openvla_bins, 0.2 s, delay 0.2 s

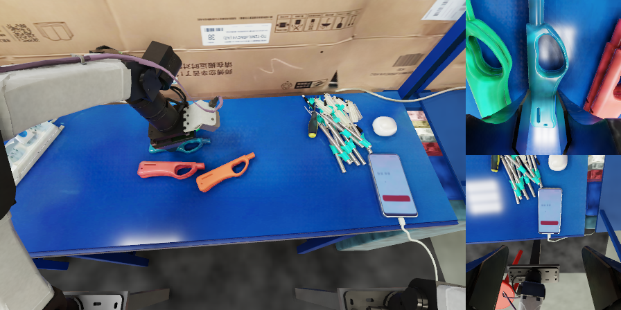R 356 -89 313, 0 -5 100, 100 -1 0, 87. L -148 -31 615, 28 40 87, 9 90 -44, 28. Camera 557, 0 -45 -89

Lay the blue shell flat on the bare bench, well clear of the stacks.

128 128 128 128 128 128 255 130 123 106 129 129 128 64
